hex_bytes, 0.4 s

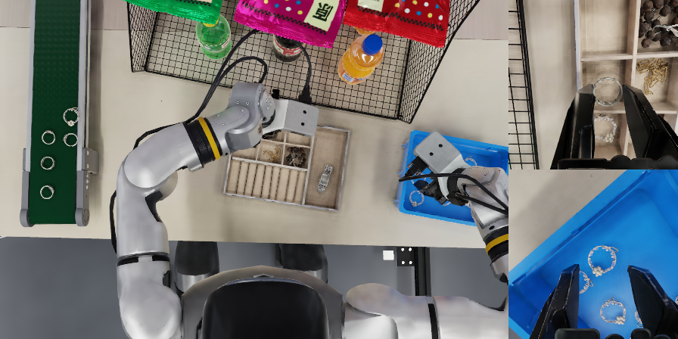R 314 824 60, -15 98 15, 76 2 65, 37. L 39 828 151, 25 97 -6, -16 -2 -99, 21. Camera 866, 0 100 9, 100 0 0

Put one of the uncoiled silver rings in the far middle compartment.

80380080680B8088078AF803801806800800800DF8
